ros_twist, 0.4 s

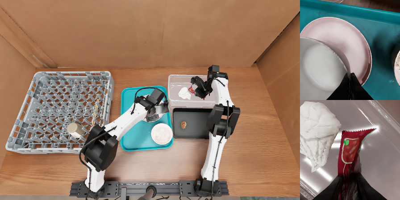R 526 -314 35, 18 21 -96, 67 -74 -4, 17. L 378 -23 85, 25 -13 -96, -95 -24 -22, 4. Camera 54 -15 905, 45 0 -90, -1 -100 -1

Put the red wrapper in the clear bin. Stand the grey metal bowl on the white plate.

right_twist: {linear: {x: 0.001, y: 0.000, z: 0.000}, angular: {x: -0.01, y: -0.01, z: 0.00}}
right_gripper: {position: 0.013}
left_twist: {linear: {x: 0.000, y: 0.001, z: -0.001}, angular: {x: 0.00, y: 0.00, z: 0.00}}
left_gripper: {position: 0.000}
